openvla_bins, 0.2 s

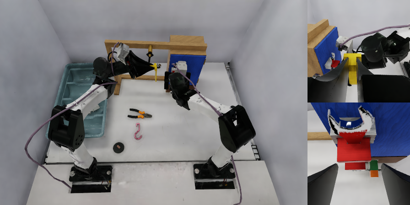R 122 -117 972, 5 -58 81, 100 5 -3, 77. L -14 -156 755, 97 -23 -12, 13 83 -54, 14. Camera 942, 1 -53 -85

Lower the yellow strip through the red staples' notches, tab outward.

129 127 130 129 128 129 215 128 128 127 128 128 128 0
